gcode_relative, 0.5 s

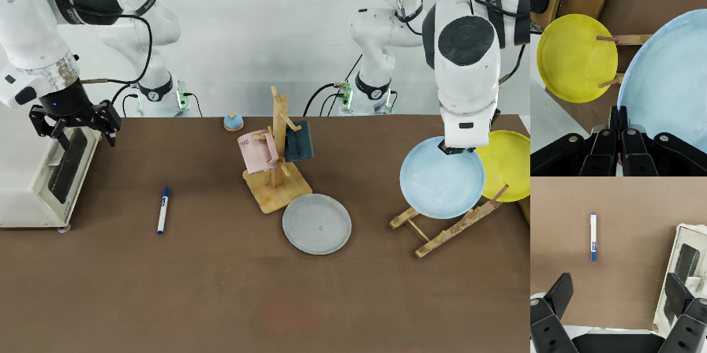R 558 -374 315, 3 1 -100, 7 -100 -1, 88. L 559 418 298, -17 48 -86, 42 -76 -50, 3. Camera 1066 -35 892, -59 2 -81, 3 100 1

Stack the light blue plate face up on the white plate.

T2 G91 G1 X4.8 Y-42.8 Z-41.9 A-8.4 B-3.5 C-1.2 S0.0
